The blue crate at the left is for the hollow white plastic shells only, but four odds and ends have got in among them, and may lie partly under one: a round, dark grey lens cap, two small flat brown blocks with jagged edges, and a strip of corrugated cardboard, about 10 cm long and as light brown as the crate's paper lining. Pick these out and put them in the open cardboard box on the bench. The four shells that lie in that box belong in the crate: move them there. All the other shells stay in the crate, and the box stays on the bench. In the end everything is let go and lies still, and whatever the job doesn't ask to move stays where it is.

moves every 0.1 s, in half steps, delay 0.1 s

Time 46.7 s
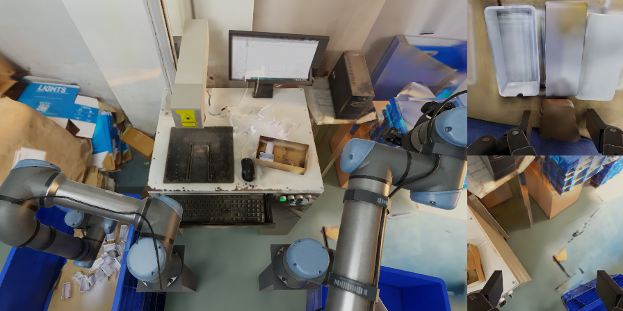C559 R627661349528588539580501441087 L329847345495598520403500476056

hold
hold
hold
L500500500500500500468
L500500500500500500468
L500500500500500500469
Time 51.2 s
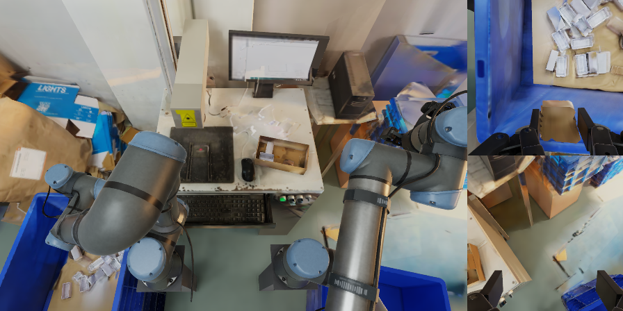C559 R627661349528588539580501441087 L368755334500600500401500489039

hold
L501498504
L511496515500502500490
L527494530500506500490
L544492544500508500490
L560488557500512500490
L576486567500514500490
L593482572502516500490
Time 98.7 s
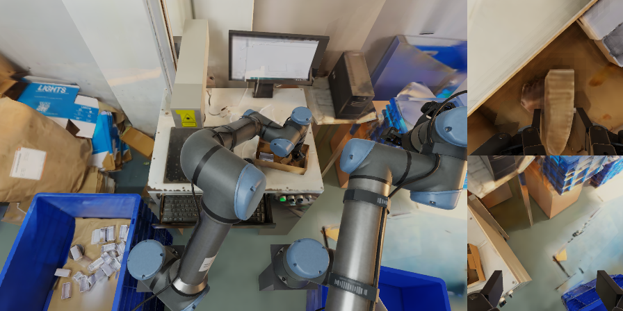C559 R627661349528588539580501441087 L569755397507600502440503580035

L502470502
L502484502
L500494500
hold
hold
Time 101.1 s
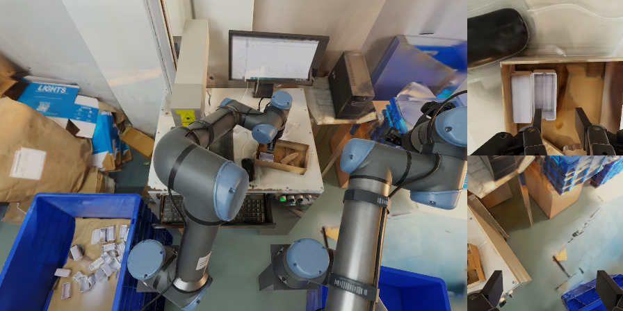C559 R627661349528588539580501441087 L542743402500600500522500598035

L496500501
hold
hold
hold
L500510502500500500482
L499522504500502500482
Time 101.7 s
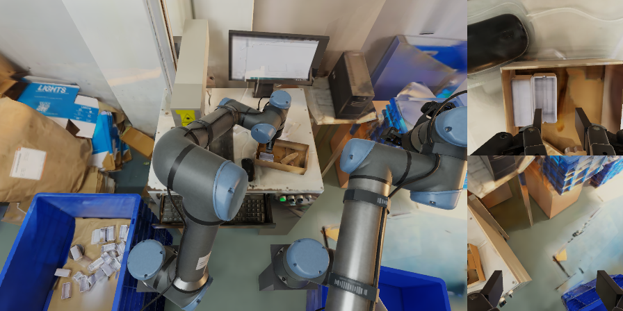C559 R627661349528588539580501441087 L542744402500600500522500598034

L499522504500502500483
L500524502
L500522502
L500526500
L500524500
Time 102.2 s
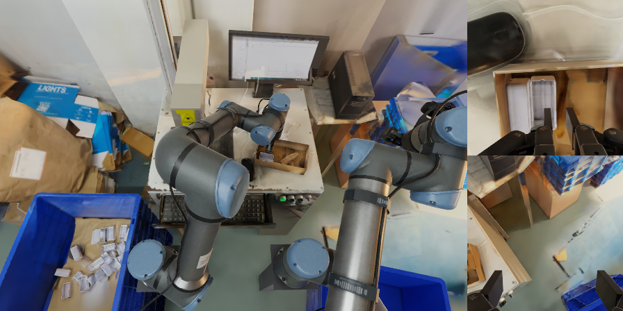C559 R627661349528588539580501441087 L542748403500600500523500597017

L500522500
L500520500
L500516500
L500516500
L500516500
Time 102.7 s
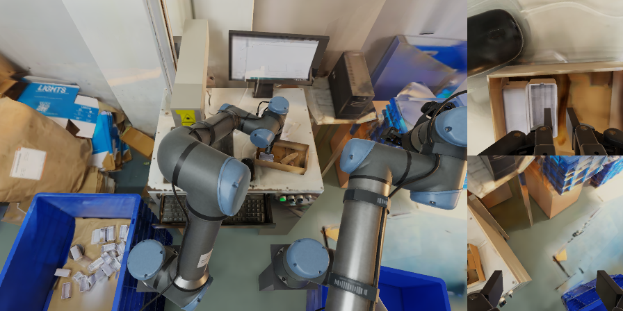C559 R627661349528588539580501441087 L542752403500600500523500597017

L500516500
L500514500
L500512500
L500512500
L500510500
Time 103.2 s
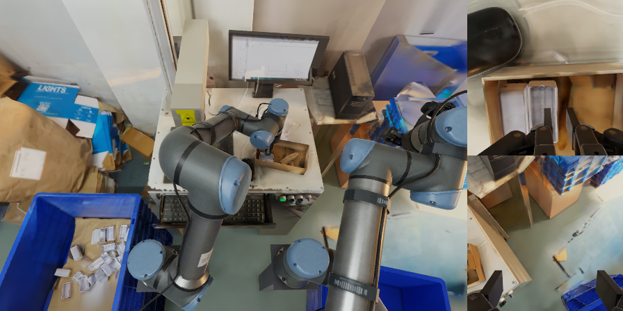C559 R627661349528588539580501441087 L542754403500600500523500597017

L500510500
L500510500
L500510500
L500510500
L500510500
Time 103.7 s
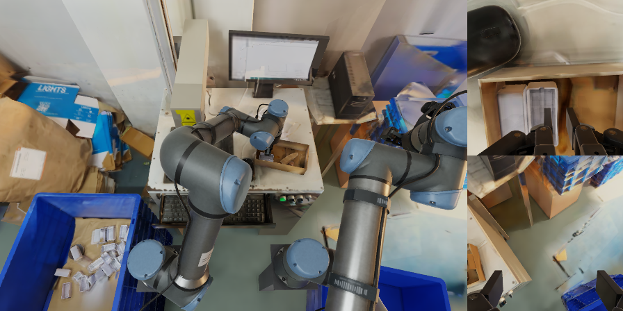C559 R627661349528588539580501441087 L542755403500600500523500597017

L500510500
L500508500
L500508500
L500510500
L498510500
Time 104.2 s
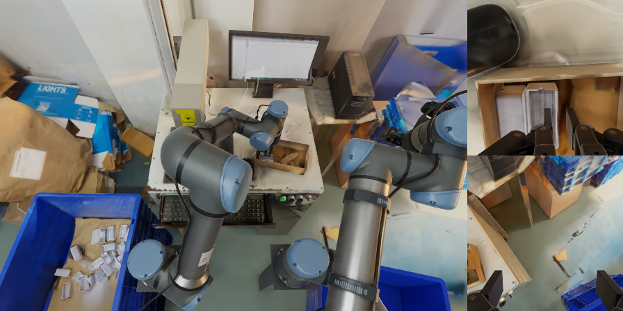C559 R627661349528588539580501441087 L542757403500600500523500597017

L498510500
L500506500
L500506500
hold
hold
L500502500500500500483
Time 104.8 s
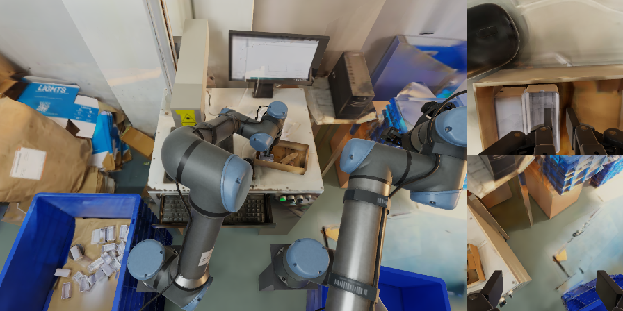C559 R627661349528588539580501441087 L542758402500600500523500597017

L500500500500500500483
L500500500500500500484
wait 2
L500498500
L500486500
L500474500
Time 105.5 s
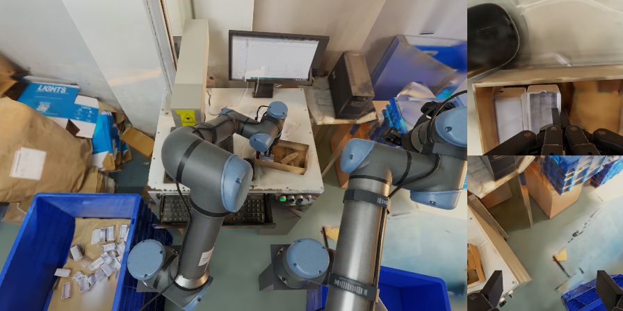C559 R627661349528588539580501441087 L542758402500600500523501597002

L502464502
L502462502
L502464502
L502472500
L502472500
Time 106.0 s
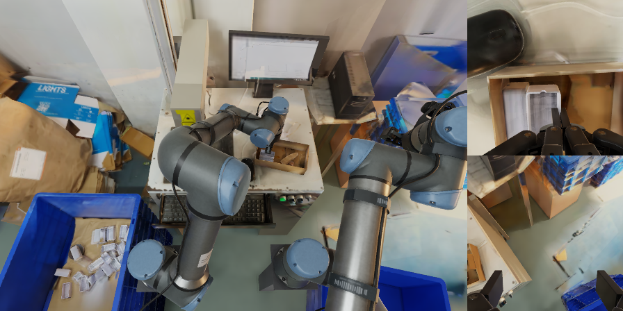C559 R627661349528588539580501441087 L542751402500600499523501597002

L500468500
L502462502
L502462502
L502462502
L500470500
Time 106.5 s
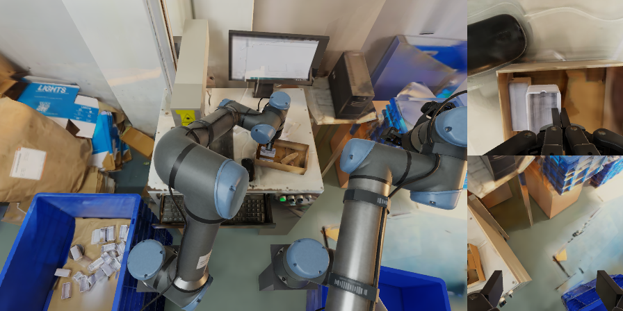C559 R627661349528588539580501441087 L542745402500600499523501597002

L502482500
L502494500
L502496502
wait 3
L498492487
L492478451
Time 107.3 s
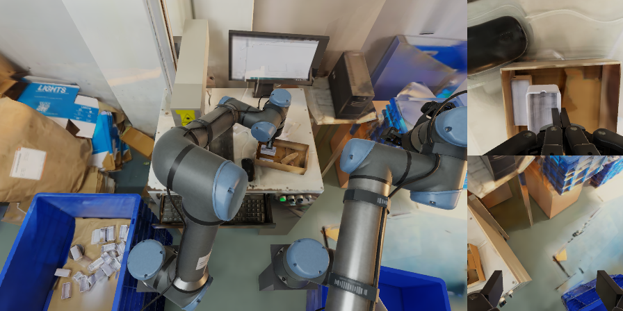C559 R627661349528588539580501441087 L542742402500600500523500597002

L482460400
L469448353500502500498
L454446317500504500498
L438454293
L426470283500504500498
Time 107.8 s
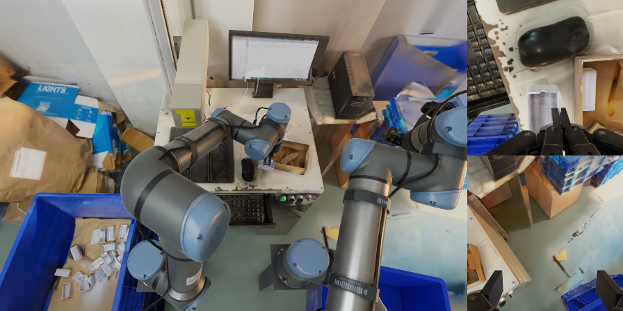C559 R627661349528588539580501441087 L534731369500600500525500597002

L417488287500504500498
L416506303
L422518333500504500498
L436524373
L457518422
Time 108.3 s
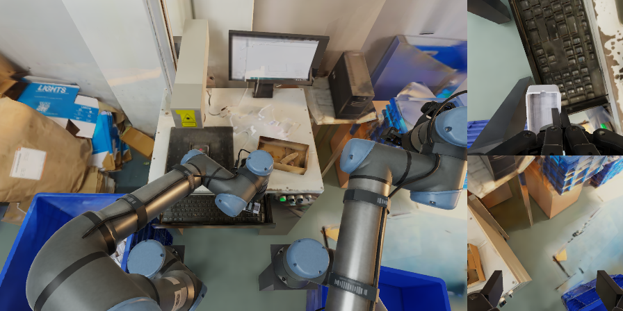C559 R627661349528588539580501441087 L516732326500600500528500596002

L481508465
L496504491
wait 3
L495502503
L489502514500494500498
L478504530500486500498
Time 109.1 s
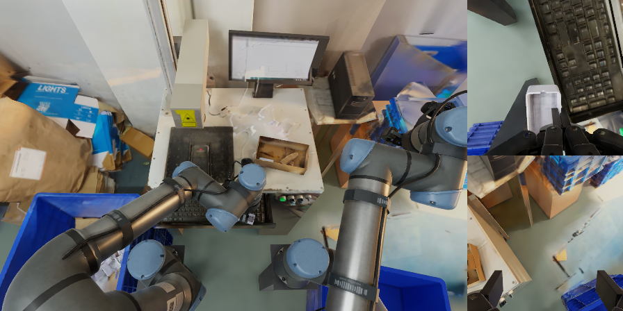C559 R627661349528588539580501441087 L513733323500600500527500596002

L466506544500478500498
L453510558500470500498
L439510569500464500498
L425512577500458500498
L410514582500452500498
